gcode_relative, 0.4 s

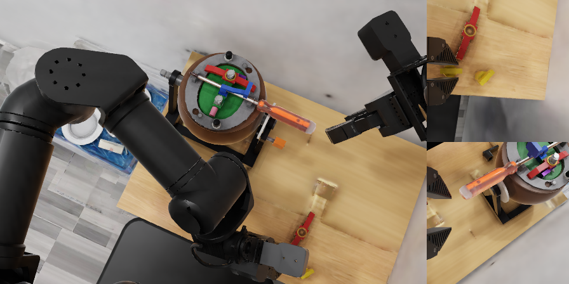R 467 -142 237, -7 24 -97, 82 -55 -19, 43. L 208 -161 44, 8 -49 -87, -99 -16 0, 19. Camera 211 -4 884, 21 9 -97, 42 -91 0

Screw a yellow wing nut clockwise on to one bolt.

T1 G91 G1 X0.0 Y0.0 Z0.0 A0.0 B0.0 C0.0 S43.6
T2 G91 G1 X0.0 Y0.0 Z0.0 A-0.1 B0.0 C0.1 S0.0
